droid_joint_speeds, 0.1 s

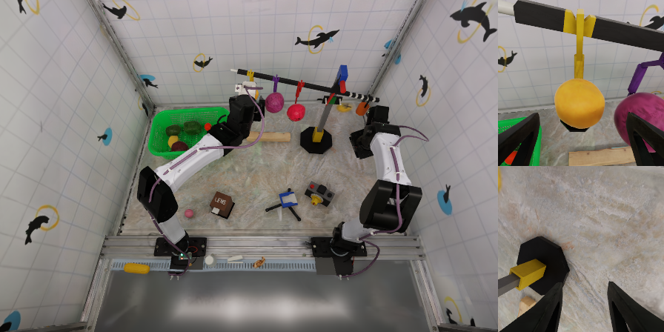R joints -14 87 74 -53 0 60, 347 -392 167, 41 -11 -91, -89 -29 -36, 37. L joints -43 99 91 -8 -33 -9, 445 24 345, 96 -14 -23, -14 -99 1, 72. Camera -177 1 945, 50 4 -87, 1 -100 -4

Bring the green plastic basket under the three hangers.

[0.00, 0.00, 0.00, 0.00, 0.00, 0.00, 0.63, 0.10, -0.39, -0.39, -0.17, 0.19, 0.26, 0.24]
